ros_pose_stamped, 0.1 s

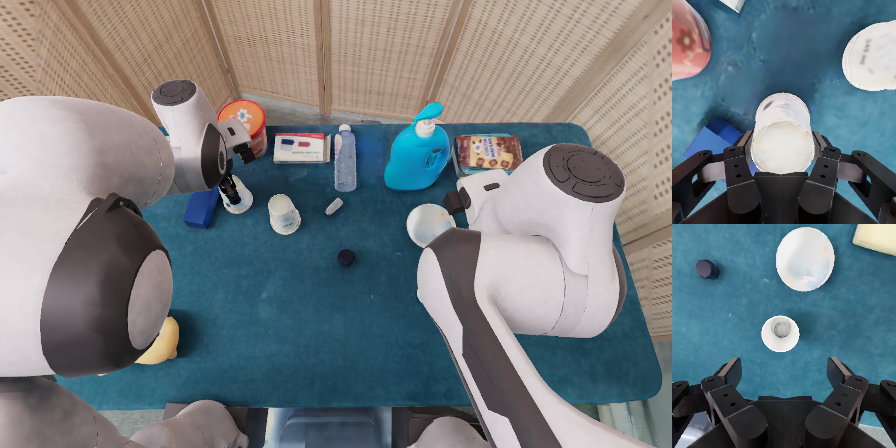R 330 -220 241, 1 0 -100, 33 -94 0, 85. L 534 272 68, -2 0 -100, -83 -56 1, 56. Camera 153 -11 849, 37 2 -93, 6 -100 0
right_pose: {position: {x: 0.3299, y: -0.2200, z: 0.2409}, orientation: {x: 0.986, y: 0.169, z: 0.002, w: 0.002}}
right_gripper: {position: 0.0850}
left_pose: {position: {x: 0.5342, y: 0.2717, z: 0.0680}, orientation: {x: 0.884, y: -0.468, z: -0.009, w: 0.003}}
left_gripper: {position: 0.0558}

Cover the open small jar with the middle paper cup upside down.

right_pose: {position: {x: 0.3298, y: -0.2200, z: 0.2411}, orientation: {x: 0.986, y: 0.169, z: 0.003, w: 0.001}}
left_pose: {position: {x: 0.5344, y: 0.2708, z: 0.1075}, orientation: {x: 0.884, y: -0.468, z: -0.009, w: 0.002}}
left_gripper: {position: 0.0559}
